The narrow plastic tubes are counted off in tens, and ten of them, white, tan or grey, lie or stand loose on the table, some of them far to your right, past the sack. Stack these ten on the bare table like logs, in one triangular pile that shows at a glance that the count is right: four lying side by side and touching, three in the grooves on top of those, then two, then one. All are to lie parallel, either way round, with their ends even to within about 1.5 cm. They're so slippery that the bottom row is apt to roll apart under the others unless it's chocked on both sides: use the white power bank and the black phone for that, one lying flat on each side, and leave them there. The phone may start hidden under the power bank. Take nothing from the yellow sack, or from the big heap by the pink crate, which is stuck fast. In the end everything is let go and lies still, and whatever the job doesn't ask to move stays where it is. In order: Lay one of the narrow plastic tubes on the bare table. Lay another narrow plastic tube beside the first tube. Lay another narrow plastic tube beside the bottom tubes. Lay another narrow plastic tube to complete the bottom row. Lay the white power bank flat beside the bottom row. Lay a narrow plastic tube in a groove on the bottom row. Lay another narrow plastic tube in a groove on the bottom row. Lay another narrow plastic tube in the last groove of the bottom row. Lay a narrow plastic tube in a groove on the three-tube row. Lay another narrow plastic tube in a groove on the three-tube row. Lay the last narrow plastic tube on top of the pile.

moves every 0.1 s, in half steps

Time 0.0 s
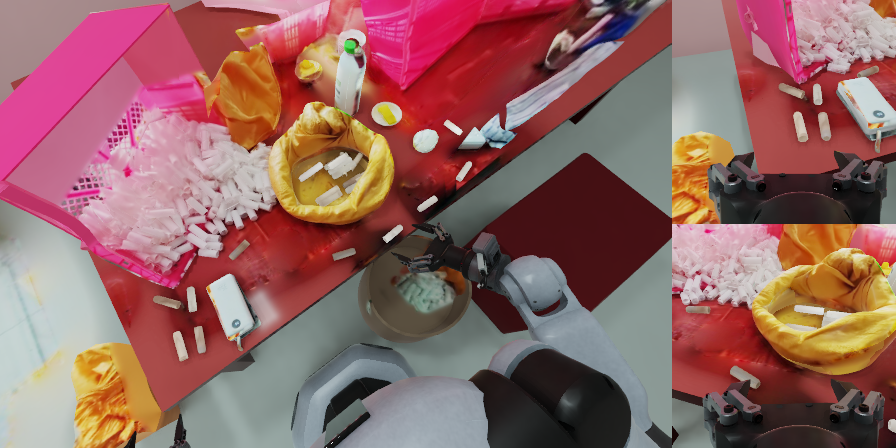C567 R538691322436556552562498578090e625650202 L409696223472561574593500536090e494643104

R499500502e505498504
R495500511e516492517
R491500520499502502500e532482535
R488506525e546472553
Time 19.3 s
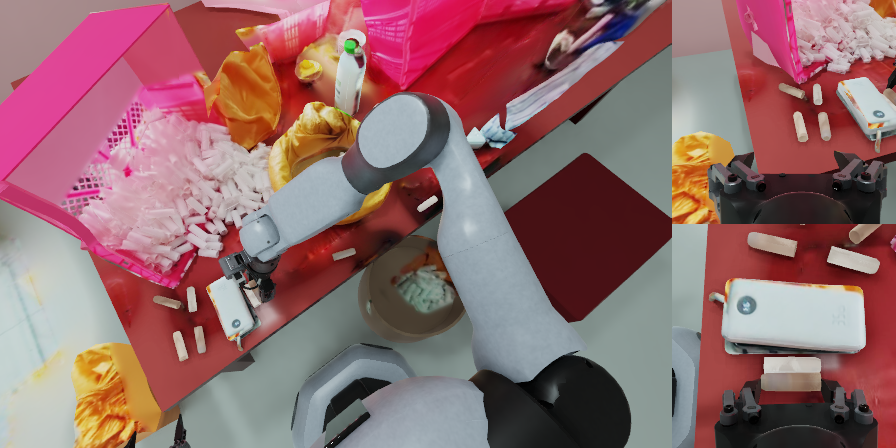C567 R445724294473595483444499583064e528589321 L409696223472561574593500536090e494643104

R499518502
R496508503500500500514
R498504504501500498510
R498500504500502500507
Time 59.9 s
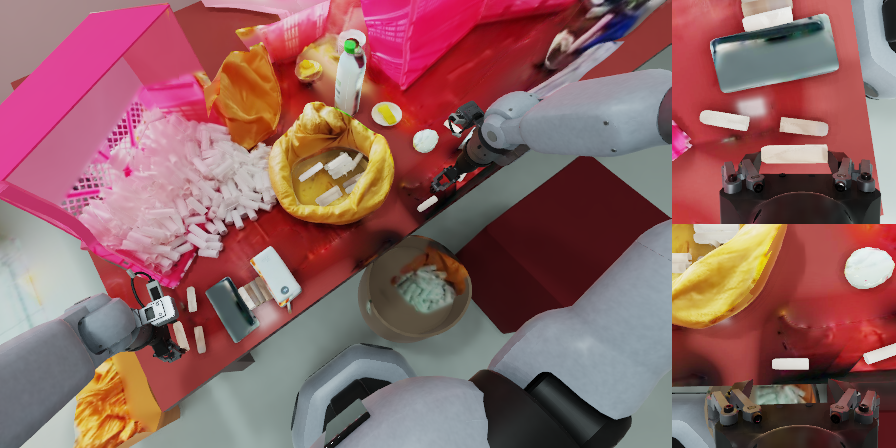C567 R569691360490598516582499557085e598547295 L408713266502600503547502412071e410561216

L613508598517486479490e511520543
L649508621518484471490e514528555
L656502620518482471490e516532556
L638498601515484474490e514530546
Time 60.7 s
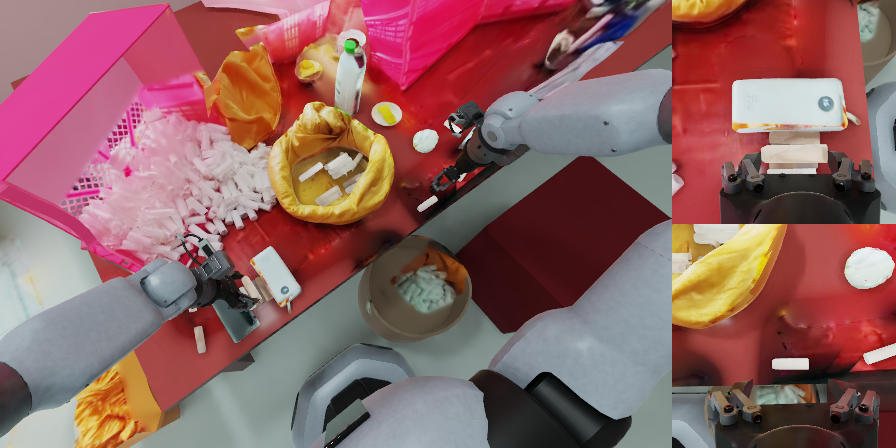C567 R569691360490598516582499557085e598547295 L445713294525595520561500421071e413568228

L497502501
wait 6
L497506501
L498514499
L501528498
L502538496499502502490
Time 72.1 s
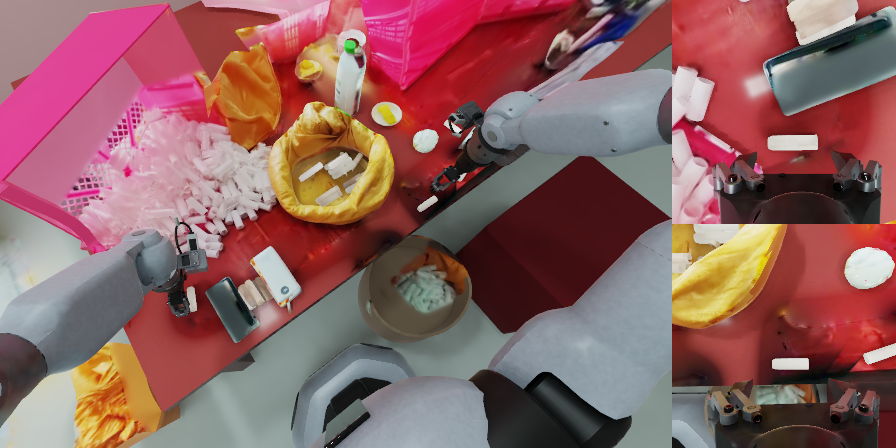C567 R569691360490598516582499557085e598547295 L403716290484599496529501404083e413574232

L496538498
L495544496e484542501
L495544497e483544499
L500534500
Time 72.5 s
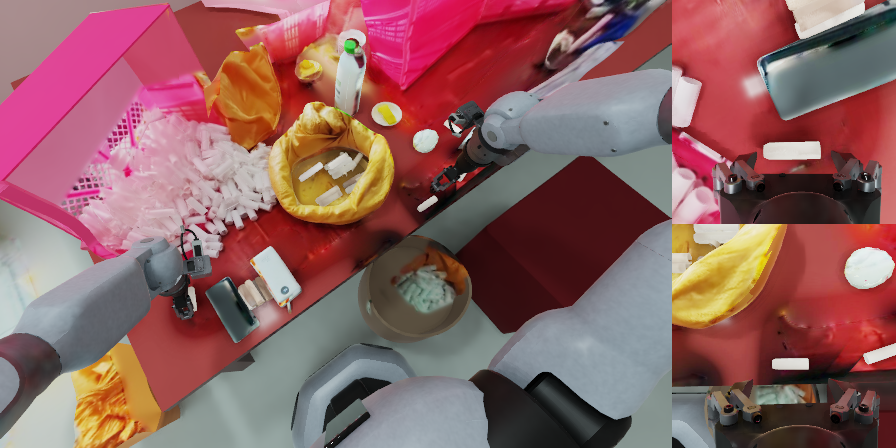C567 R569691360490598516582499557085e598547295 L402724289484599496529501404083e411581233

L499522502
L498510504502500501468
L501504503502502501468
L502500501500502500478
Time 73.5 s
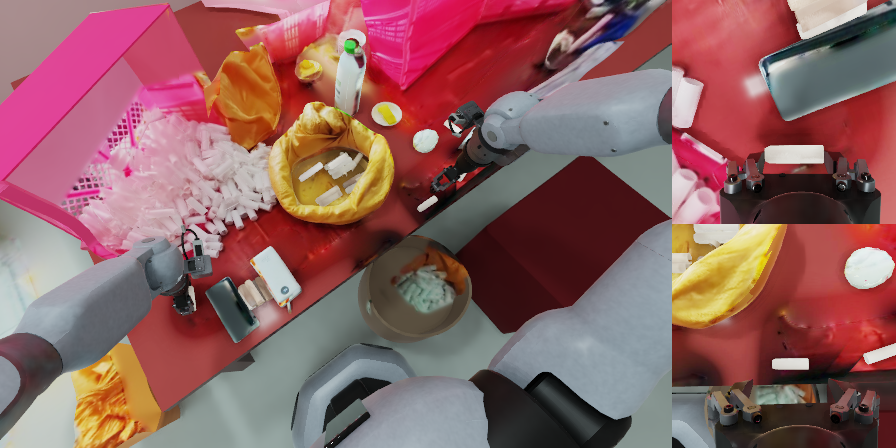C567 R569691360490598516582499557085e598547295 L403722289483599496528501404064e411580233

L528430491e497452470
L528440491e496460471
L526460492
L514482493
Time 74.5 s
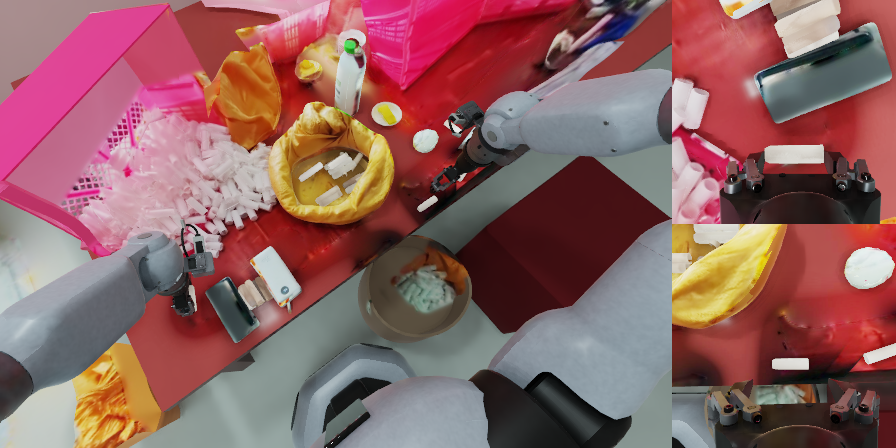C567 R569691360490598516582499557085e598547295 L408712287484599497529501404064e410573228

L549508508507492486490e493504492
L591510514513484473490e485508484
L619506519517478464490e480510477
L631498522519472460490e479512475
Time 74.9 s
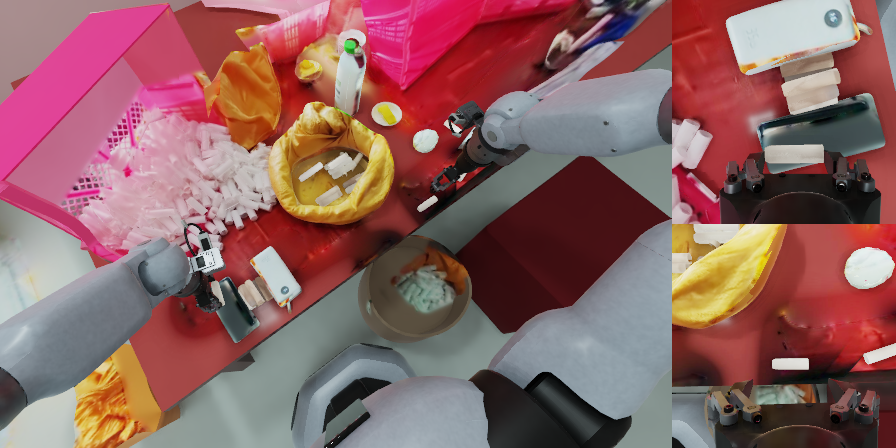C567 R569691360490598516582499557085e598547295 L427713291504600506543504410064e408574225

L626488524518470462490e477512474
L610480521515472467490e481512475
L585478516510478474490e483510479
L549486508506488483490e491508487
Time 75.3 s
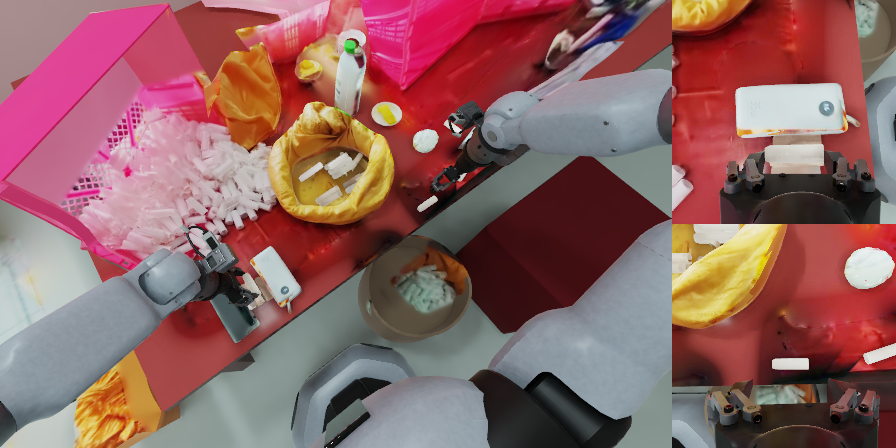C567 R569691360490598516582499557085e598547295 L447709296523596519559501420064e404576220

L519496502503496495490e495504496
L504502500
hold
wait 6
L500510500
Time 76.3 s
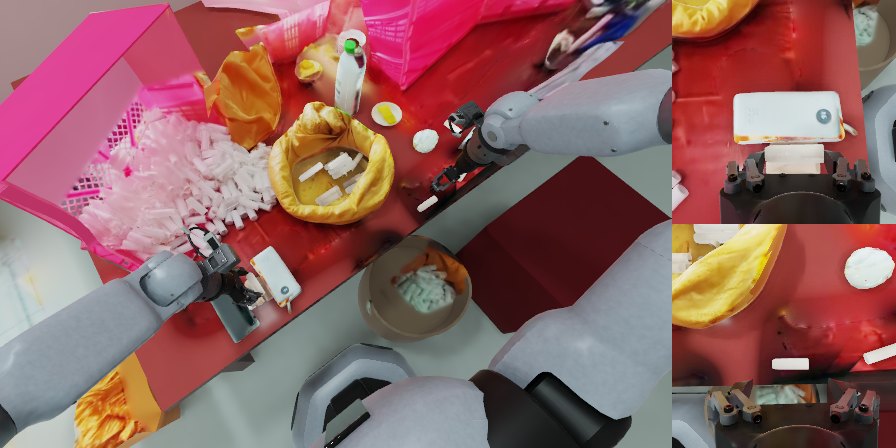C567 R569691360490598516582499557085e598547295 L449709296524595520560501420064e404577220

L502518501
L502536501
L501548503
L500550500e509522528
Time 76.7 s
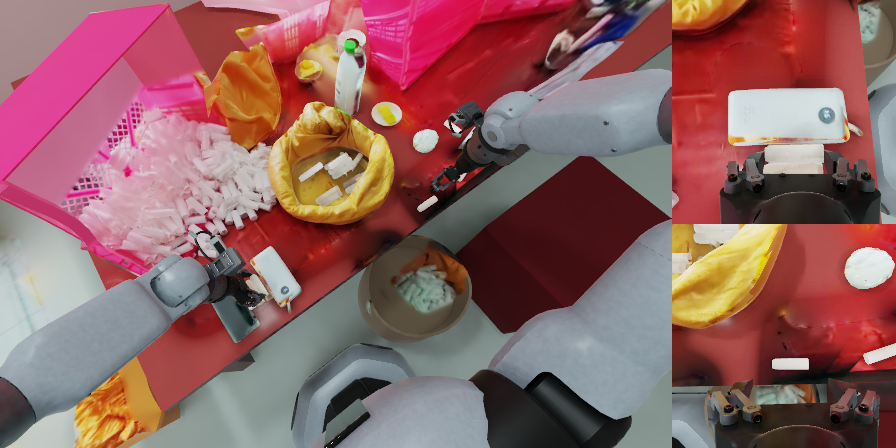C567 R569691360490598516582499557085e598547295 L449716296524595520560501420064e404581223

L498546499e510518527
L496530498
L496518498
L497506501500500500514
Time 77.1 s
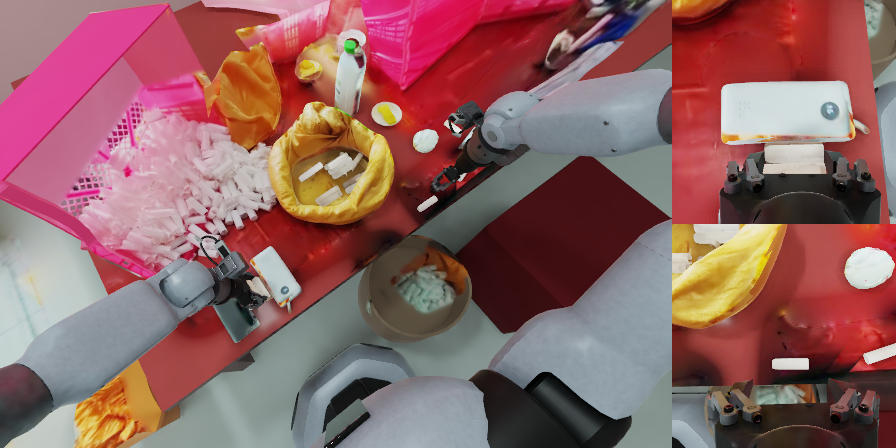C567 R569691360490598516582499557085e598547295 L449722296524595519560501420065e405584226

L497504501500500500510
L497502501500500500507
hold
hold
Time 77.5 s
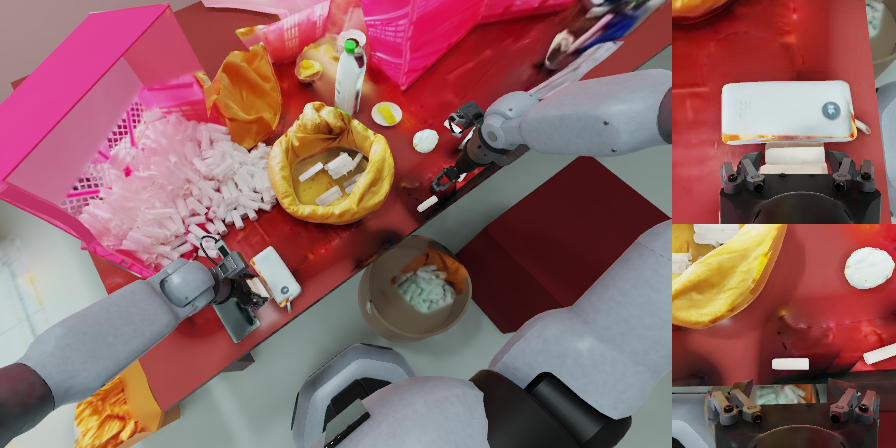C567 R569691360490598516582499557085e598547295 L449722296524595520560501420073e405583226

hold
L499478497
L498456495
L482426476
L471410458
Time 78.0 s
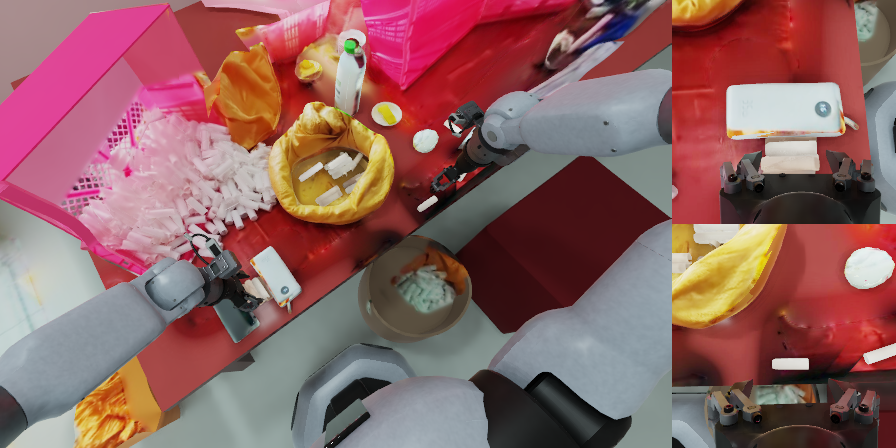C567 R569691360490598516582499557085e598547295 L447712293524595519560501420073e404576220

L458408445500498500507
L457412437500500500507e496426410
L454414434500500500509e501430403
L454414434500500500505
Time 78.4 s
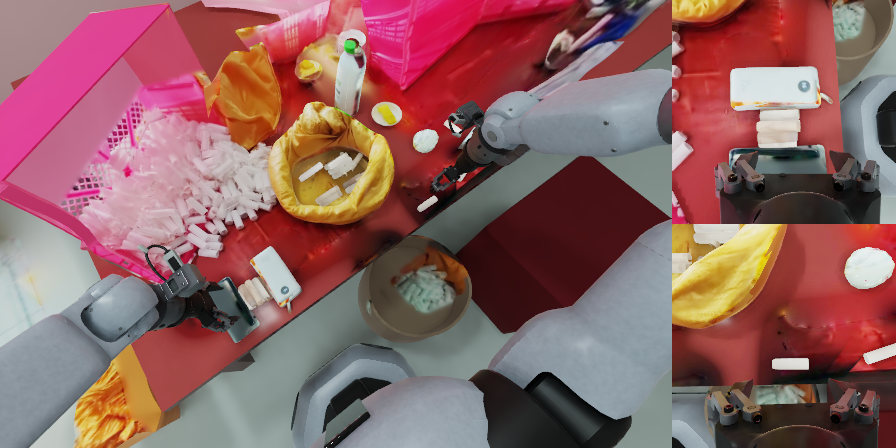C567 R569691360490598516582499557085e598547295 L437694280524595519560500420082e403563201

L456414435502500501507
L457414437502500501505
L467432449501498498505
L472448465
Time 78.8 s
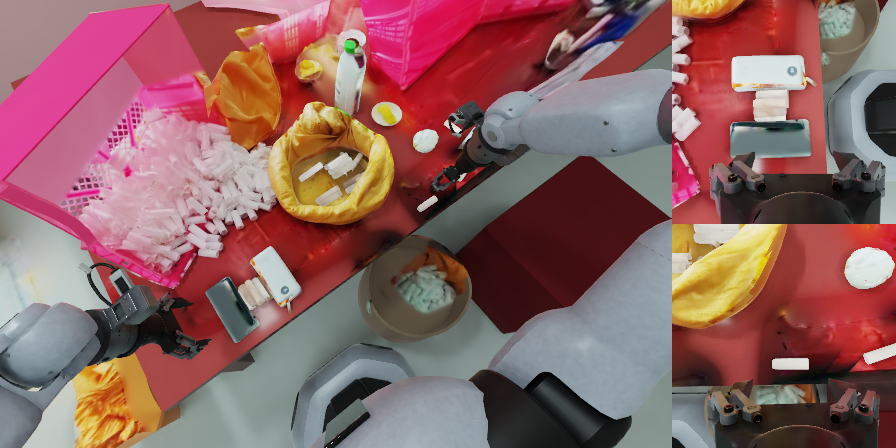C567 R569691360490598516582499557085e598547295 L429679269525595519561500421088e404556182

L489474481
L497490496
hold
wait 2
R500506500
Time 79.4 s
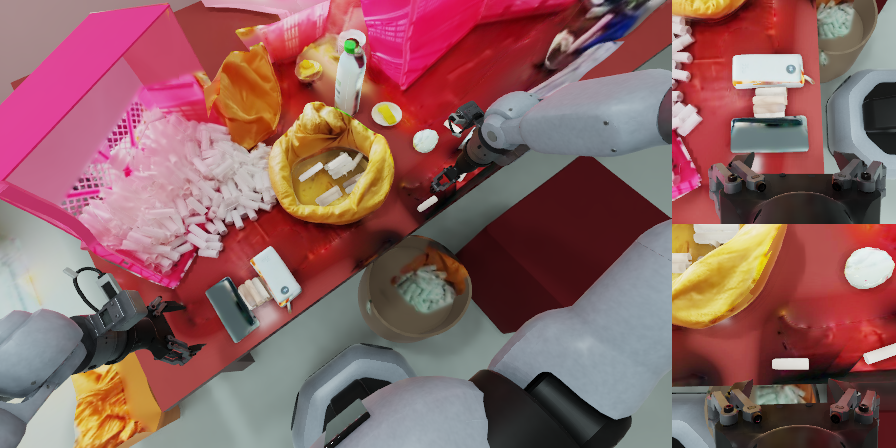C567 R569691360490598516582499557085e598547296 L428677267525595519561500421089e405555178

R500514500
R499530502e467506527
R497542505e461512535
R503550504
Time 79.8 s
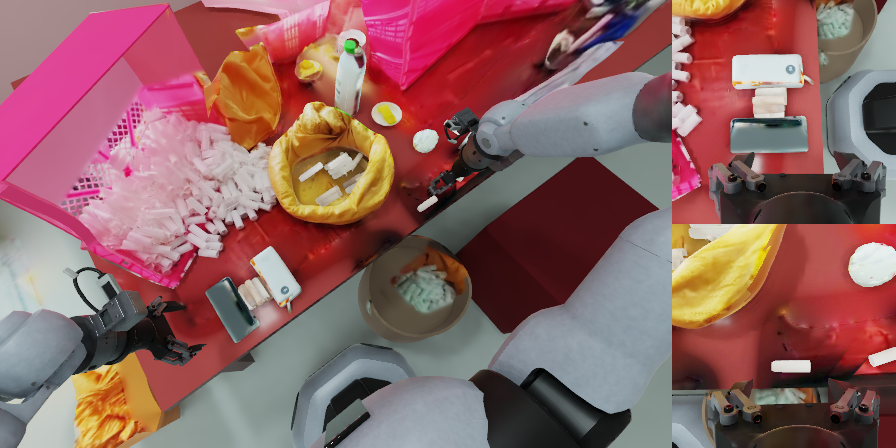C567 R568698360490598516582499557085e594550300 L428677267525595519561500421089e405555178

R500554504
R497554505
R497554505e488536534
R499554506e486536533
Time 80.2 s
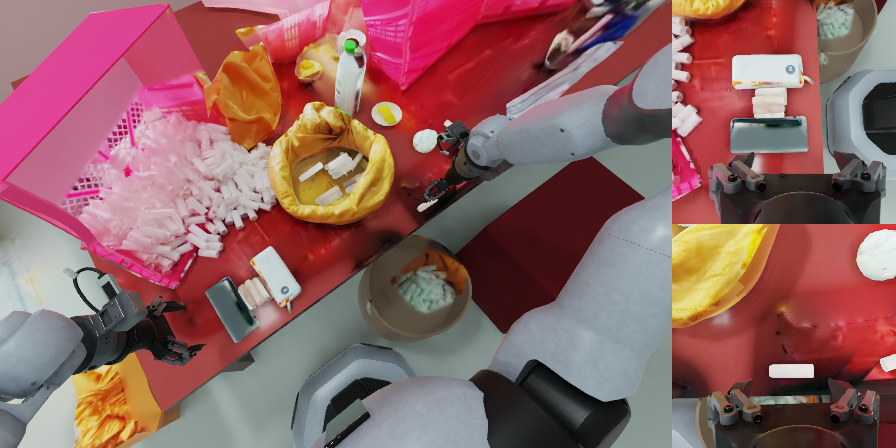C567 R568709361490598516582499557085e593557307 L428677267525595519561500421089e405555178

R499554506
R499554506
R497554505
R499552506
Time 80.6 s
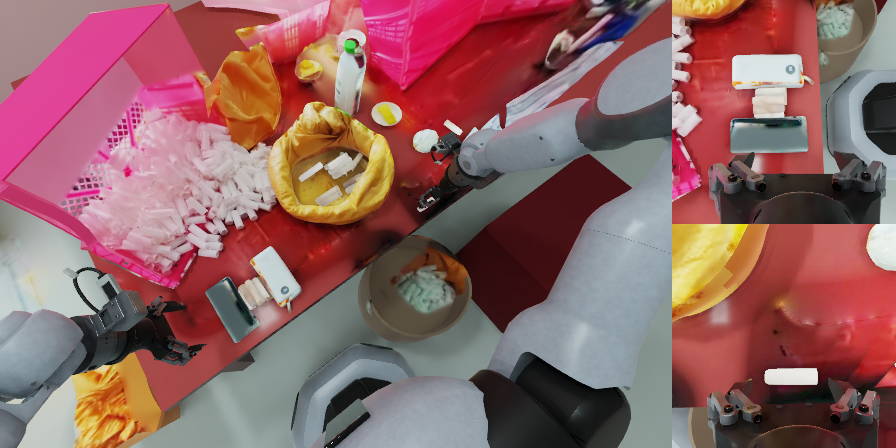C567 R568720362490598516582499557085e592565313 L428677267525595519561500421089e405555178

R497548505
R500534504
R499522502
R501510503501500498467
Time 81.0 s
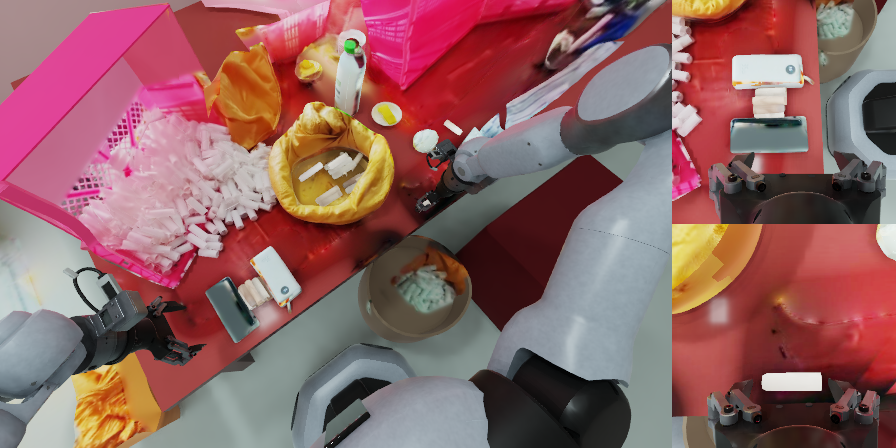C567 R567726363490598516582499557080e592570316 L428677267525595519561500421089e405555178

R501504503501500498467
R499500502500500500476
R499500502500500500489
R499500502500500500489
R500500500500500500489
R496478494
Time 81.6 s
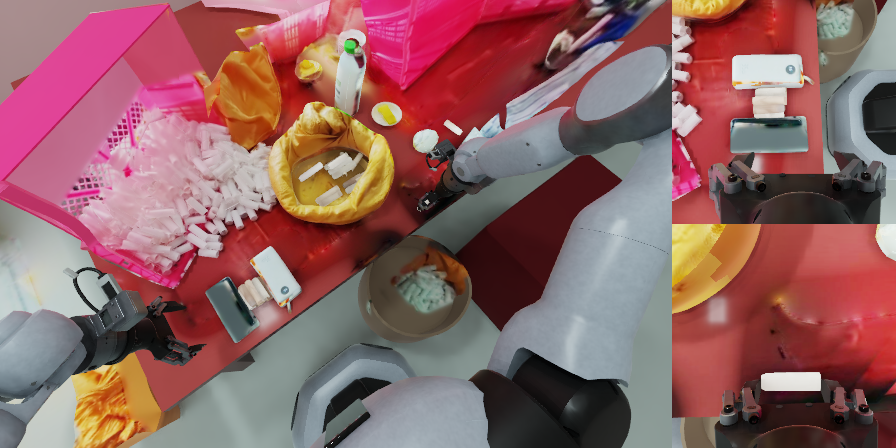C567 R568725363490598516582499557064e592569315 L428677267525595519561500421089e405555178

R495456487
R472430476
R452414466
R434408462
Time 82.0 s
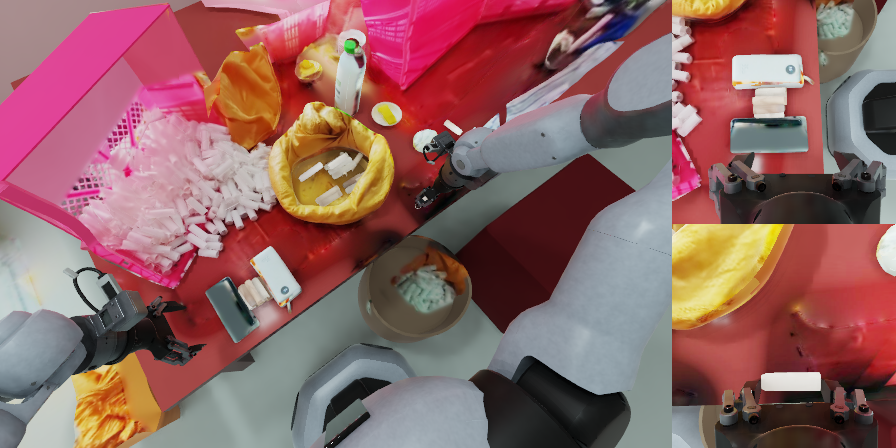C567 R563713359491598516582499557064e591560310 L428677267525595519561500421089e405555178

R433410459
R432410457
R431410459
R443428466
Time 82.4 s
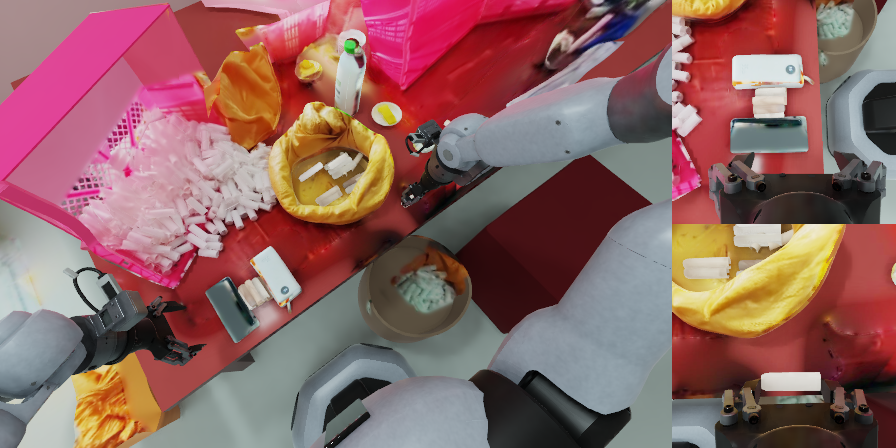C567 R548693351490598516582499557064e586545299 L428677267525595519561500421089e405555178

R458448476e462454464
R480476486e468474483
R495492496
hold
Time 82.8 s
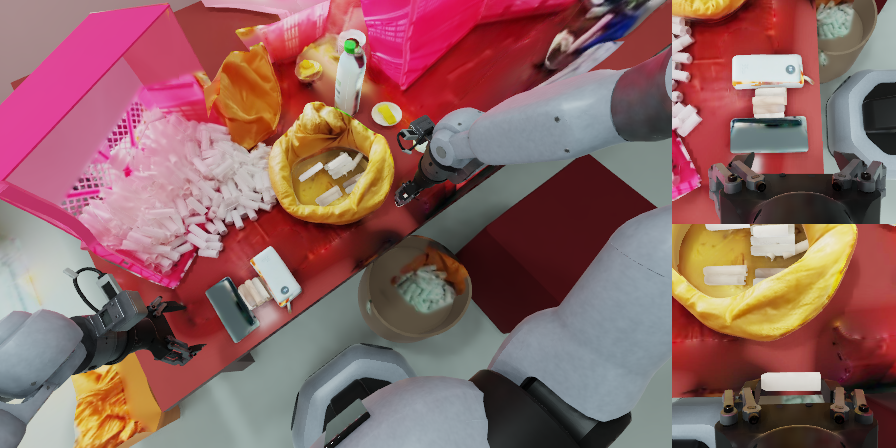C567 R544688349490598516582499557064e582540296 L428677267525595519561500421089e405555178

hold
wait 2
R491500500500496500490e495500502
R468502507501484498490e481504511
R434504513504464495490e460508523
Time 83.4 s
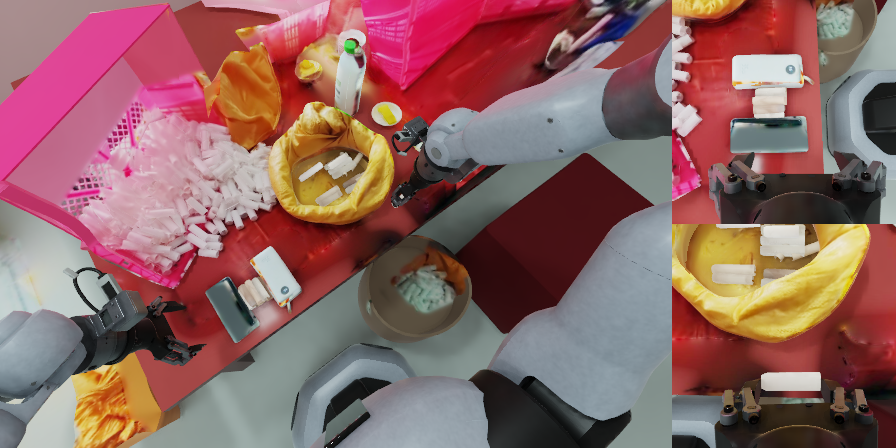C567 R540689349490598516577498564064e579541297 L428677267525595519561500421089e405555178

R401510513505448494490e440514534
R368520499504436495490e425524542
R341530480503426495490e413536549
R318540454501420498490e405548552
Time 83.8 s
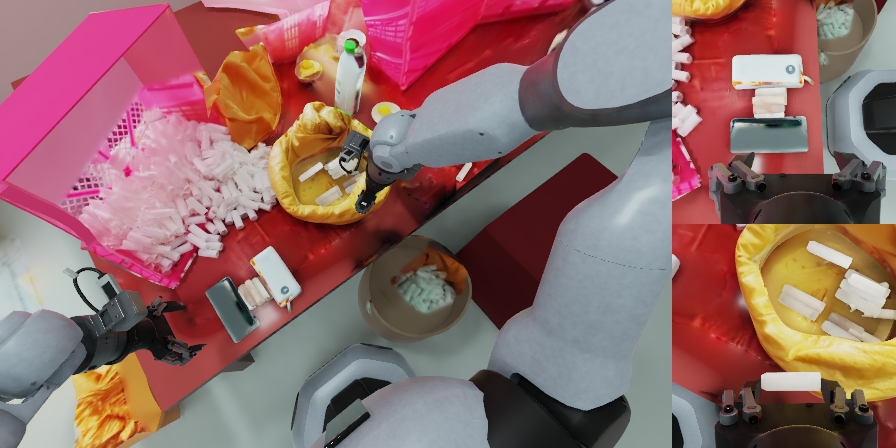C567 R512694346487598513538493592064e564547306 L428677267525595519561500421089e405555178

R303548425497416501490e401560551
R299554396494416504490e400572548
R306552373492420507490e403582542
R320546357490428511490e412586536
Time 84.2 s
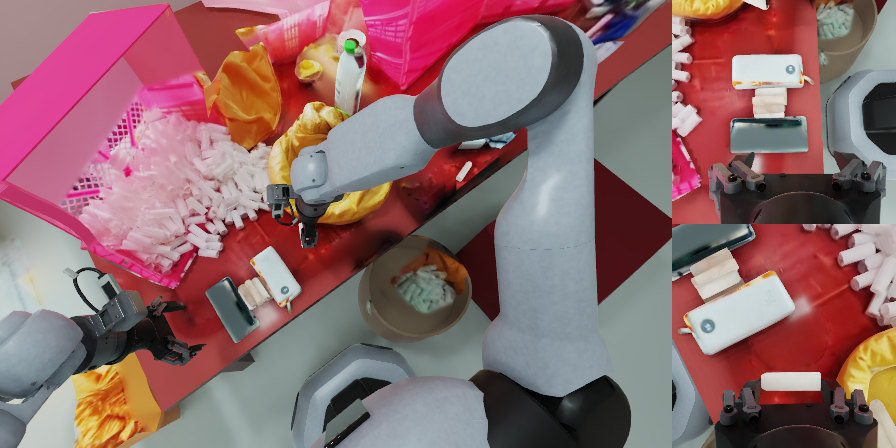C567 R473704323480598499479497598064e545561315 L428677267525595519561500421089e405555178

R336538352490436513490e420588529
R359526358490446513490e431584520
R387516378491458514490e446572512
R416508407492470512490e461554508
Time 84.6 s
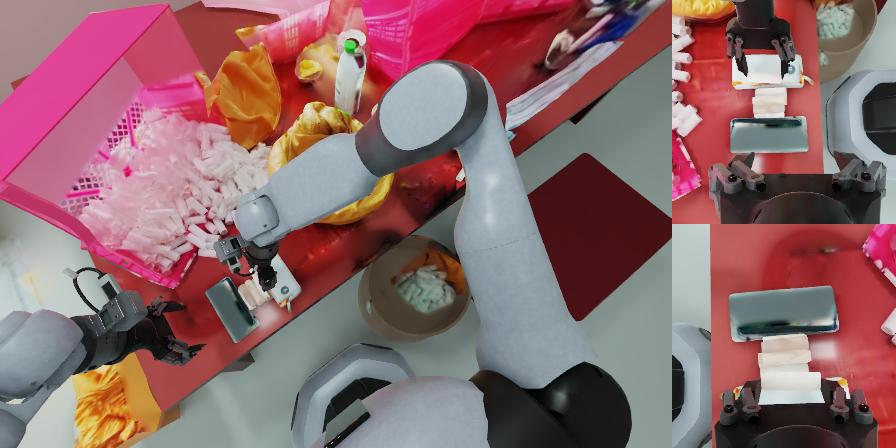C567 R448709297475596485445499584064e532575319 L428677267525595519561500421089e405555178

R451502444495484506490e476534504
R479500479498494504490e490514502
R495500497
hold
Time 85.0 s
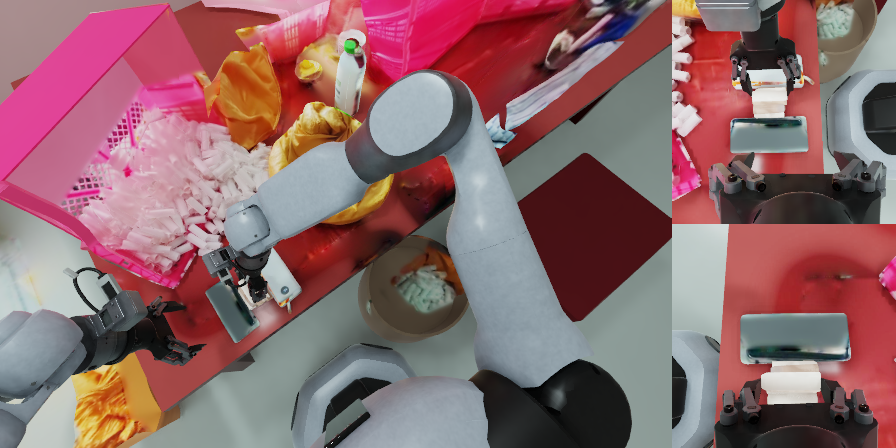C567 R443709292473595482441499581064e529579319 L428677267525595519561500421089e405555178

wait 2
R496512503
R495524502
R496538500
R495544502
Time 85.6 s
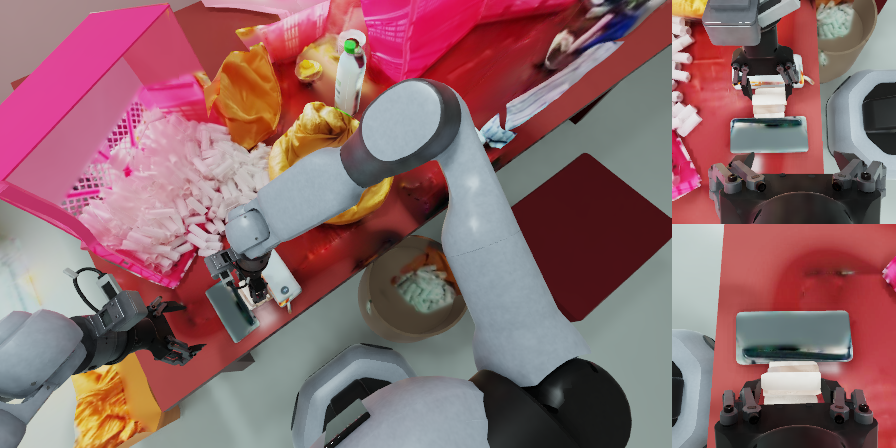C567 R442714292473595482441499581064e528582319 L428677267525595519561500421089e405555178

R497534501
R499520502
R497508501500500500514
R499504502500500500510
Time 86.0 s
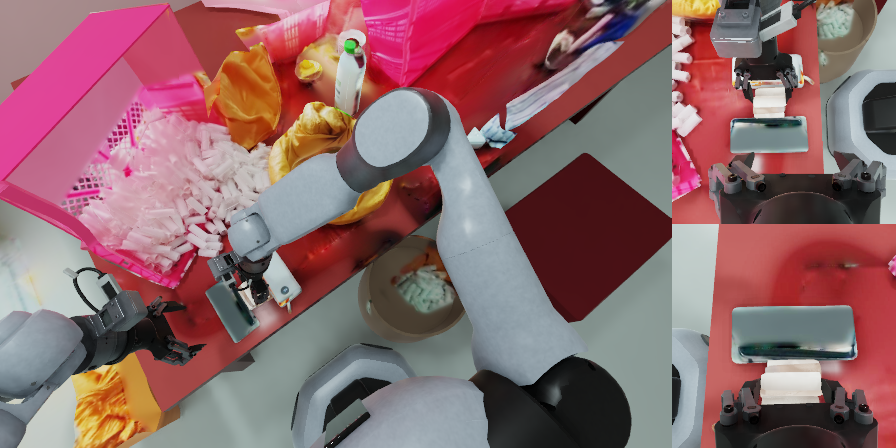C567 R442718292473595482441499581069e526585319 L428677267525595519561500421089e405555178

R497500501500500500507
hold
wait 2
R503482499
R504466502
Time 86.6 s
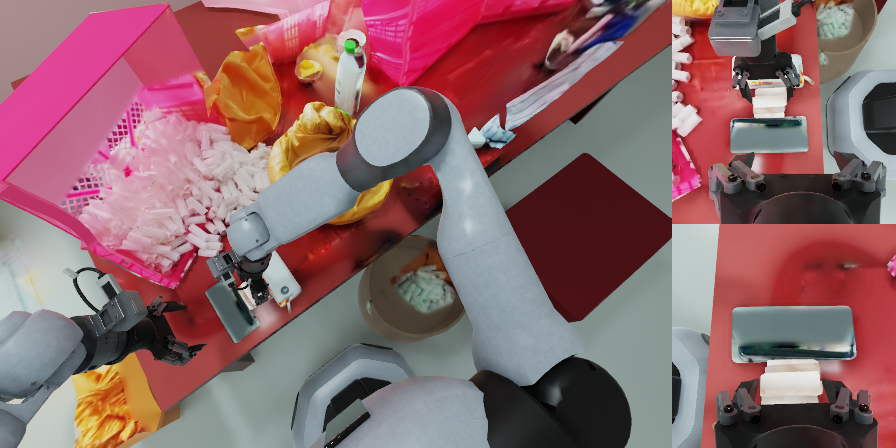C567 R442716292474595482441499581073e527583319 L428677267525595519561500421089e405555178

R518438513
R534420523
R546414535502500501506
R553420538502500501506
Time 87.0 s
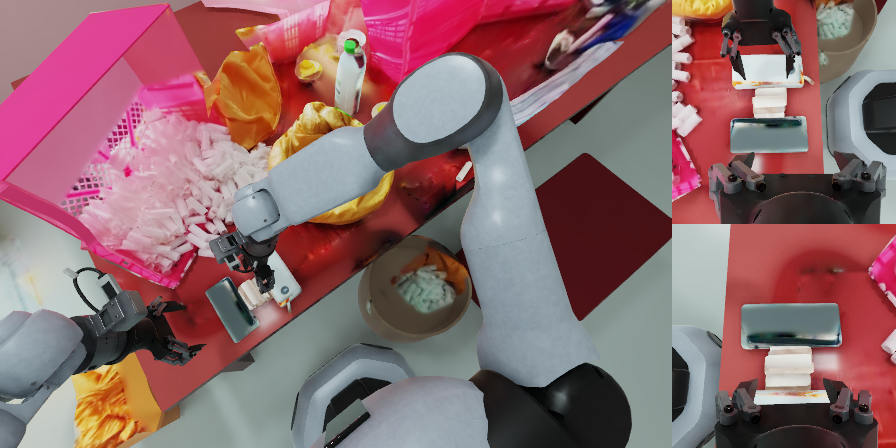C567 R448703296473595482441499581074e536574319 L428677267525595519561500421089e405555178

R556422540500500500508
R555420539500500500505e564428477
R553420538502500501506e560428471
R556420540
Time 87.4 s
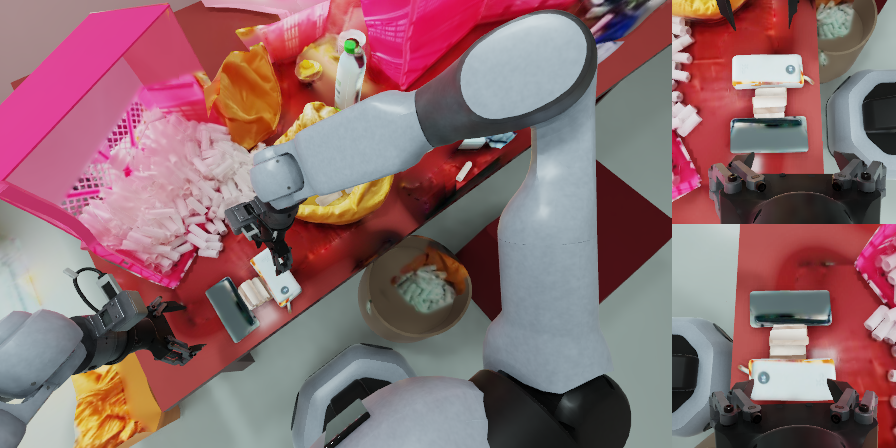C567 R461685305474595482441499581083e551560315 L428677267525595519561500421089e405555178

R556422542500500500506
R552420540500500500505
R538438531502502501505
R527456522e531470477
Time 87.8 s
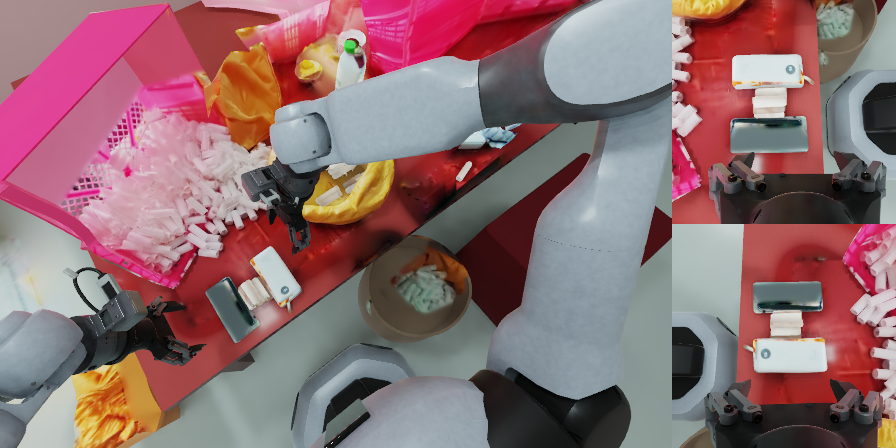C567 R470671313473595482442499581089e563552311 L428677267525595519561500421089e405555178

R516480508e509480485
R505494503
hold
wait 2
R505500509497502501500e504502500
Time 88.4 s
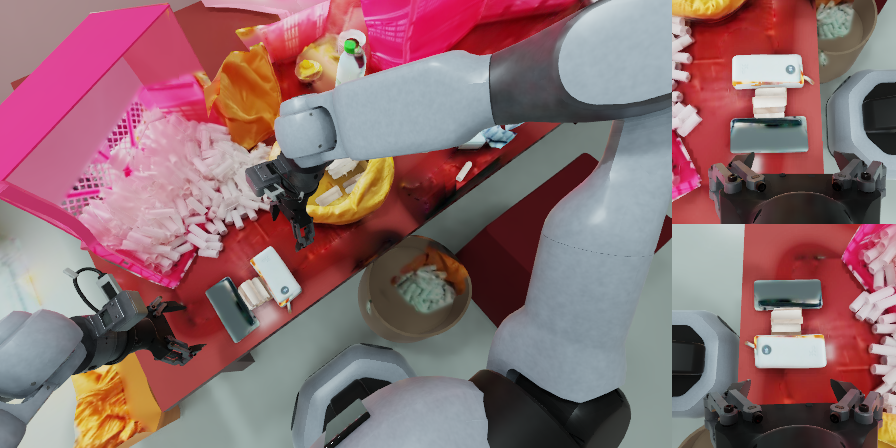C567 R471669313473595482442499581089e565551310 L428677267525595519561500421089e405555178

R519502549499514502500e519504502
R542502604500530504500e539508503
R571506649499544506500e558512503
R607512681499554506500e570518502
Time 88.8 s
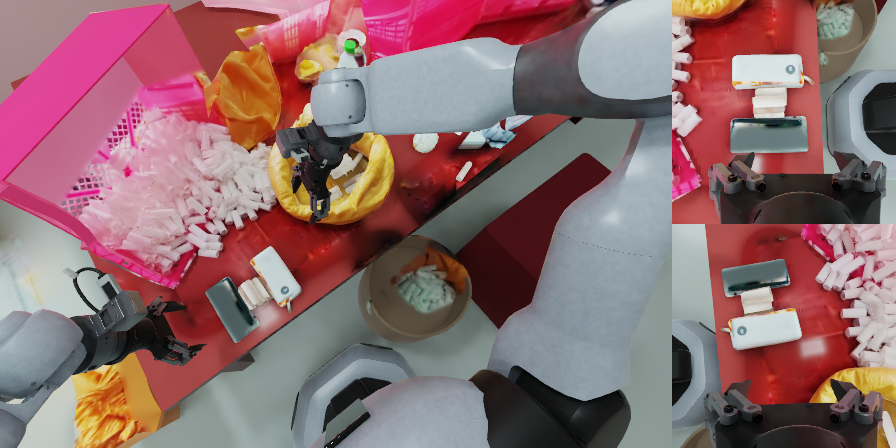C567 R482671335467594487461499592089e573552310 L428677267525595519561500421089e405555178

R649520699499562506500e580522500
R690530702499566506500e588528495
R730544688500568504500e591536494
R758556661501570503500e593542491
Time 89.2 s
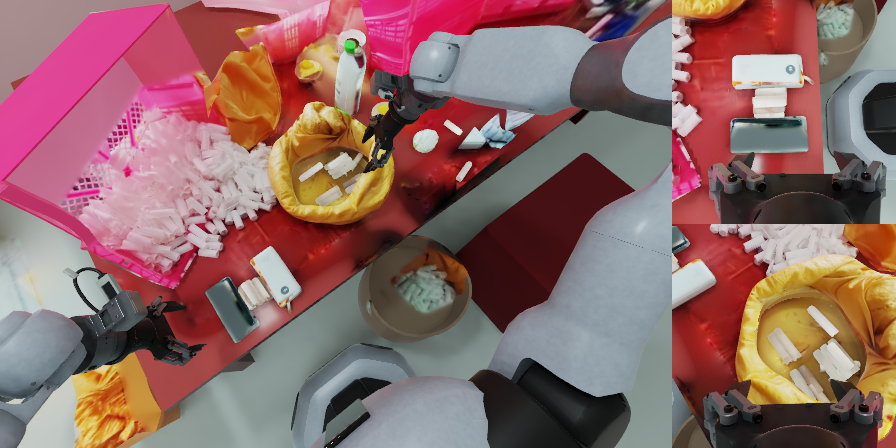C567 R522678373461592504507499600089e591559309 L428677267525595519561500421089e405555178

R777566626500568500500e588546486
R779572588499560497500e580548485
R765574552500552496500e571548485
R738570521498546495500e560546484
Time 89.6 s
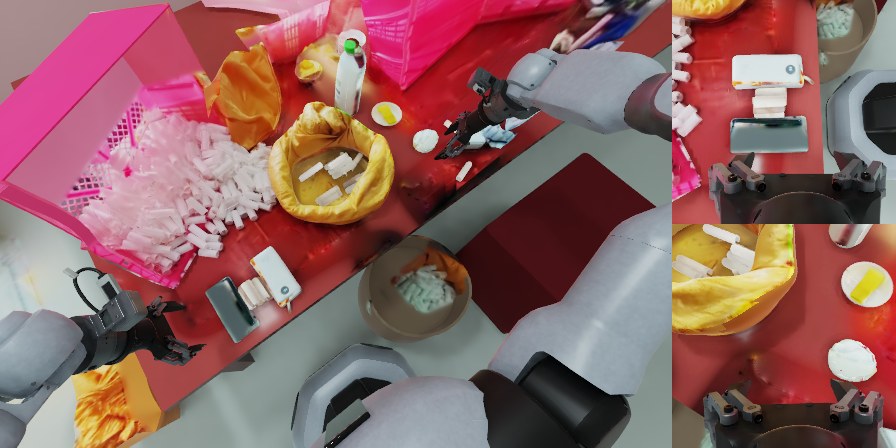C567 R576693389467593518546500589089e606568306 L428677267525595519561500421089e405555178

R699562501498538495500e549540485
R647546492498526495500e536530490
R588526493499514497500e520518494
R533508500500506500500e508508497
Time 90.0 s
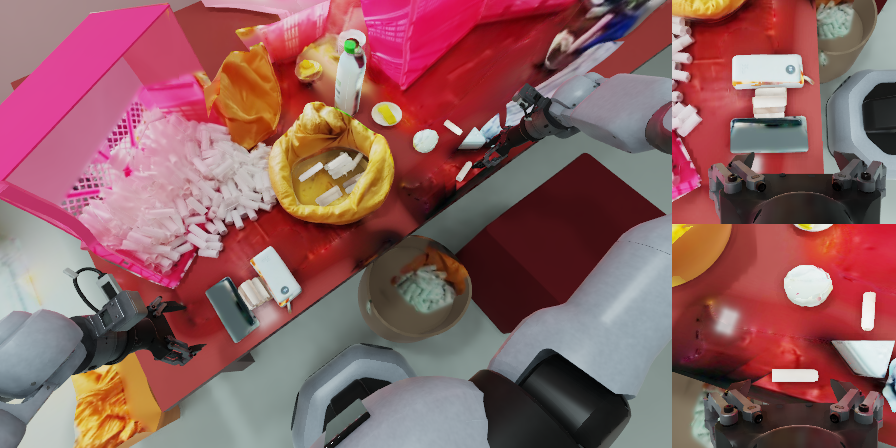C567 R601701388472594521560499580089e613573304 L428677267525595519561500421089e405555178

R507500503
hold
hold
hold
R500508500
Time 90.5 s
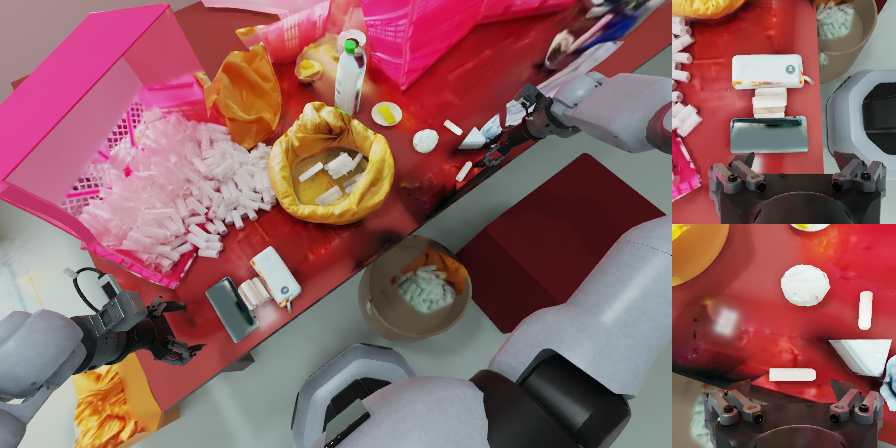C567 R602701388472594522560499580089e613574305 L428677267525595519561500421089e405555178

R499516502
R497532505
R498544508
R498552508
